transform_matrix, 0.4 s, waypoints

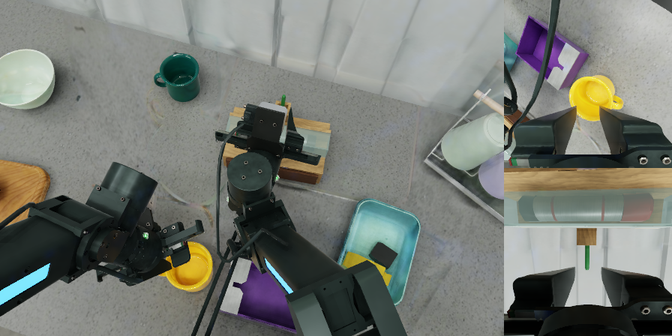R 582 43 144, 99 -4 -14, 4 100 -1, 36. L 302 142 113, 9 -34 -94, -50 79 -34, 31. Camera 210 0 780, 38 9 -92, 24 -97 0
right matrix: -0.141 0.043 0.989 0.582 -0.001 0.999 -0.044 0.043 -0.990 -0.007 -0.140 0.144; gripper: 0.036
left matrix: -0.859 -0.503 0.091 0.302 -0.501 0.795 -0.342 0.142 0.100 -0.339 -0.935 0.113; gripper: 0.031

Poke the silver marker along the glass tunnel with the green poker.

right matrix: -0.147 0.043 0.988 0.609 -0.005 0.999 -0.044 0.039 -0.989 -0.012 -0.146 0.139
left gripper: 0.032
